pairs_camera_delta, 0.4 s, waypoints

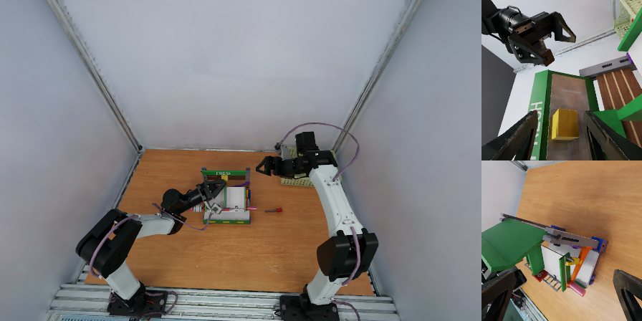R 99 40 762, -67 17 72, 74 17 65, 91. L -68 84 759, 88 -47 10, -1 20 98, 44. Camera 895, 0 -63 -77

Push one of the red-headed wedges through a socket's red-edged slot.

R: position x=+0 y=+0 z=+0 grip=+1 | L: position x=-15 y=+4 z=-42 rotation rx=-0.4 ry=+0.8 rz=-0.6 grip=+1
